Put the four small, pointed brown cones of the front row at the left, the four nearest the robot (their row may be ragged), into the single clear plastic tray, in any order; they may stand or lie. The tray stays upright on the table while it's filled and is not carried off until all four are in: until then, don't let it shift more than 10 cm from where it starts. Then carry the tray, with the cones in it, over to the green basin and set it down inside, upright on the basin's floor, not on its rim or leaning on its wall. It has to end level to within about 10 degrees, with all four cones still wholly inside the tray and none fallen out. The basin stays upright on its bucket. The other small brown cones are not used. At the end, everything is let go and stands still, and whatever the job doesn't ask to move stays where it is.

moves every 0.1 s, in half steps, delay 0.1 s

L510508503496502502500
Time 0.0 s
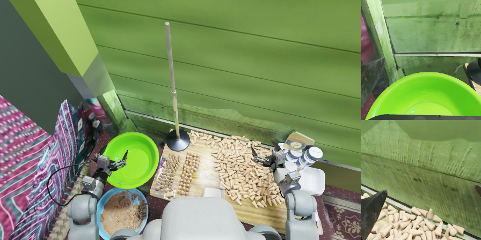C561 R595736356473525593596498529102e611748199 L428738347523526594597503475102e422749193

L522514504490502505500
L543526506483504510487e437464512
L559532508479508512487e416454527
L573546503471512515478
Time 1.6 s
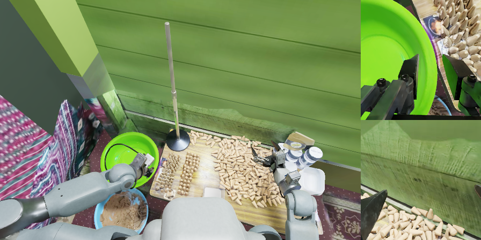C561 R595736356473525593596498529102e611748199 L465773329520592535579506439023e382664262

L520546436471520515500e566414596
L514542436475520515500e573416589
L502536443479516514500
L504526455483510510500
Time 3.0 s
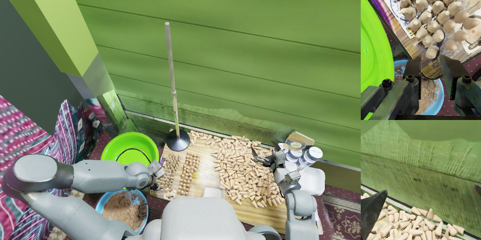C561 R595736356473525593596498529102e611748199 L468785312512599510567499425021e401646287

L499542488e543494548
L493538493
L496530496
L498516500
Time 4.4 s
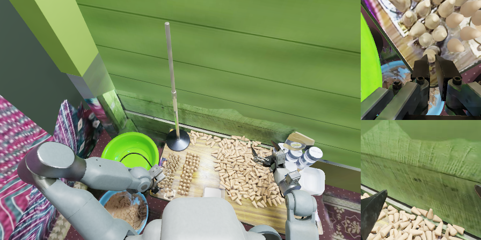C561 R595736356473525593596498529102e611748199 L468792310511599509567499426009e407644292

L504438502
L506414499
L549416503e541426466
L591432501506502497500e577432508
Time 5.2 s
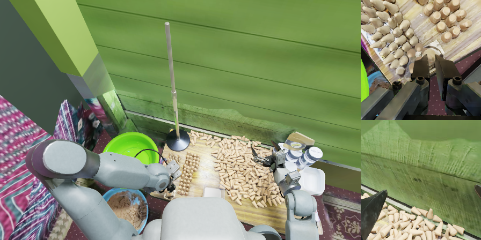C561 R595736356473525593596498529102e611748199 L495773309513599511568499427009e429630296

L637492498506504495500
L637496498506504495500e573552571
L636500496504504496500e564570574
L644502490499502492500
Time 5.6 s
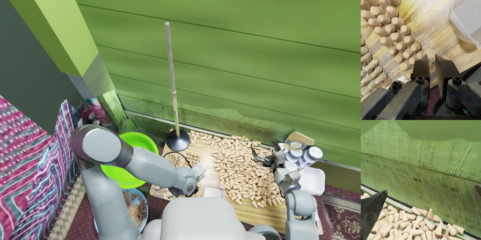C561 R595736356473525593596498529102e611748199 L521773308514598514567500426009e449636309

L638502492501502494500
L629502499504500496500e564598560
L599500500e517632569
L579500488497500494500
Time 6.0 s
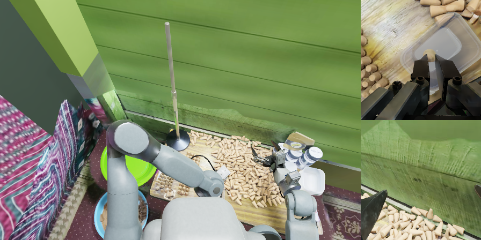C561 R595736356473525593596498529102e611748199 L544774308516597516567501426009e461650319

L543500492
L519498494e497532510
L504496502e494514505
L504498500
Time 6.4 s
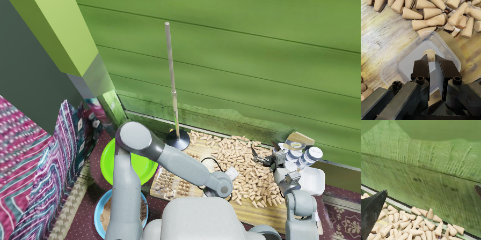C561 R595736356473525593596498529102e611748199 L549774306517597515567499426009e462662324

L504498502
L504498502
L502498502
hold
hold
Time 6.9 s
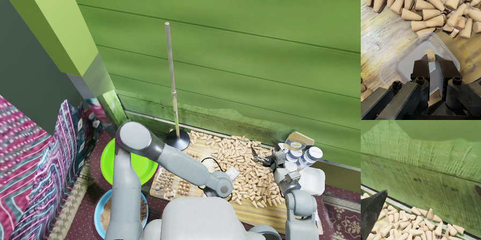C561 R595736356473525593596498529102e611748199 L550774307518597515567499426009e461664325

hold
L496512500
L492526503
L492552499e484578518
L494570497e484604522
L497570488
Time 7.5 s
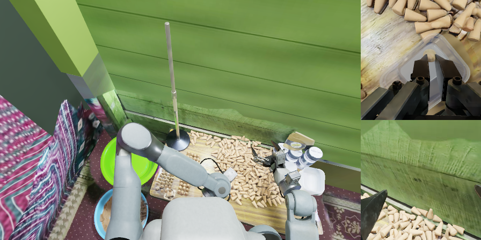C561 R595736356473525593596498529102e611748199 L549782308518597516567500425009e460673326

L495560492
L498544496e486572503
L498530496e480576502
L501516494
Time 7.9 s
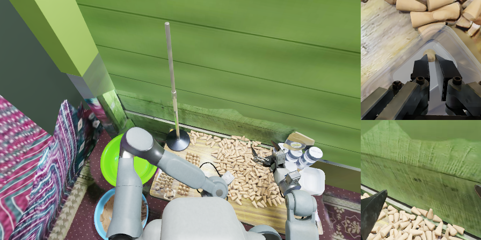C561 R595736356473525593596498529102e611748199 L548791307517597516567500426009e459685328

L502506498
L500502500500500498513
L500502500500500498513e490524499
L500502496500500500510e492524499
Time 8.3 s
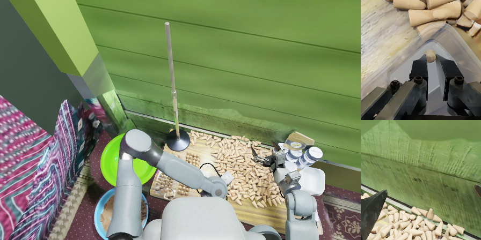C561 R595736356473525593596498529102e611748199 L549792308518597516567499426019e457690328

L501500494
hold
hold
hold
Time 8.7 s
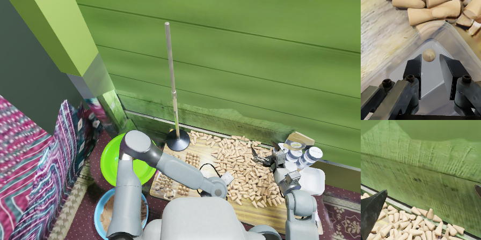C561 R595736356473525593596498529102e611748199 L549792307518597515567499426021e457692328

hold
hold
hold
hold
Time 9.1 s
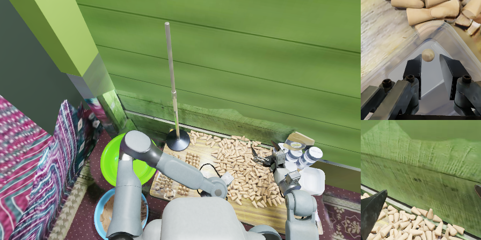C561 R595736356473525593596498529102e611748199 L549792307518597515567499426021e456691328

hold
L500484500
L500466500
L500432502
L500410502
L472406505
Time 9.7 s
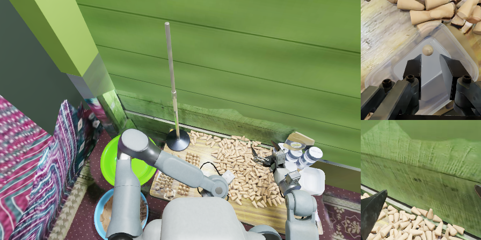C561 R595736356473525593596498529102e611748199 L548781306517597515567499426021e452686327

L440414504500502500500
L404456502
L388492501498500502500
L375514493496500504500e381470456
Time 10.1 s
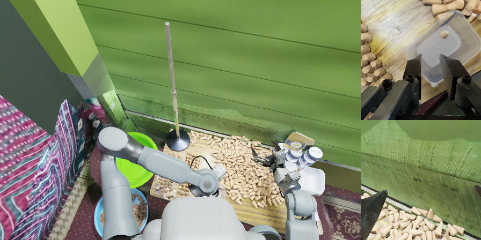C561 R595736356473525593596498529102e611748199 L531770308517598514567499426021e435677322

L377514494496500502500e382464444
L373514493496502504500
L373514495
L377516492496498504500e388478405
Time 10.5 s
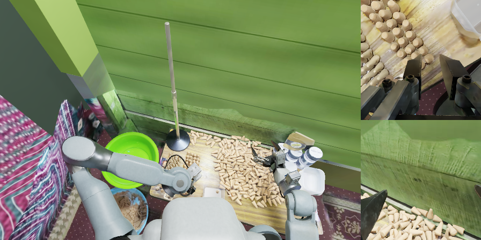C561 R595736356473525593596498529102e611748199 L505773308515598513566499425021e410673308

L376518490494498505500e397472394
L385530496
L395546495
L425546490e470466443
